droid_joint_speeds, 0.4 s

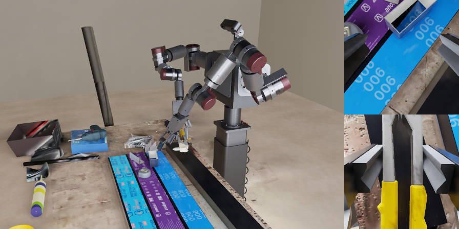R joints -5 97 10 -64 75 65 12, 314 113 118, 13 47 -87, 97 -25 1, 40. L joints -64 49 100 -119 -6 -14 -104, 464 268 162, 27 -39 -88, -81 -59 1, 73. Camera 938 1678 865, -32 -88 -34, -94 34 0

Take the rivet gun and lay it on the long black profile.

[0.00, 0.00, 0.00, 0.00, 0.00, 0.00, 0.00, 1.00, 0.32, -0.05, -0.71, 0.20, 0.61, -0.87, 0.80, 0.11]
